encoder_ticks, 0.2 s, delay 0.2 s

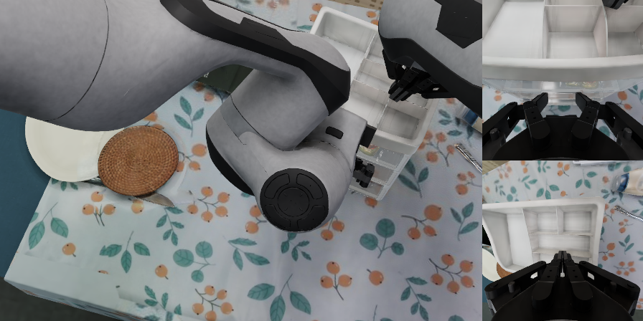R joints 20 8 -7 -118 17 132 -34, 577 -85 246, 7 22 -97, -15 -96 -23, 1. L joints 34 26 -60 -135 113 152 -157, 511 -21 131, 63 -11 -77, -16 -99 0, 52. Camera 111 6 862, 42 14 -90, 31 -95 0
2270,2143,1970,704,2238,3546,1663,1,2432,2341,1371,512,3337,3780,262,52

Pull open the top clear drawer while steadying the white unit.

2270,2157,1975,683,2255,3555,1644,0,2435,2335,1367,511,3339,3781,258,55
